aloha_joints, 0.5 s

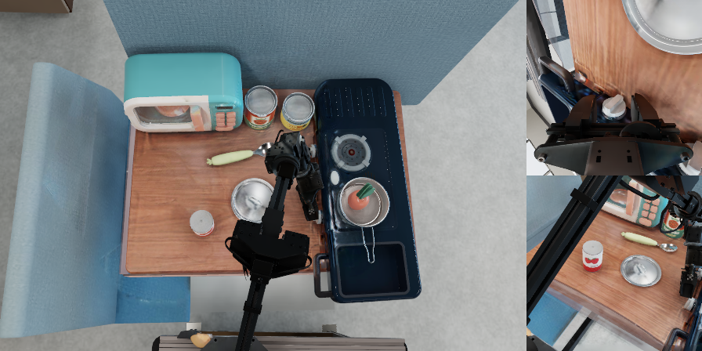R joints -12 47 -14 -25 90 74, 321 -144 34, -62 -33 -71, 74 6 -67, 36. Camera 147 3 911, 26 -6 -96, 2 -100 6
[-0.214, 0.824, -0.244, -0.432, 1.567, 1.292, 0.69]

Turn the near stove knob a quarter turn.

[-0.230, 0.812, -0.184, -0.441, 1.508, 1.332, 0.68]
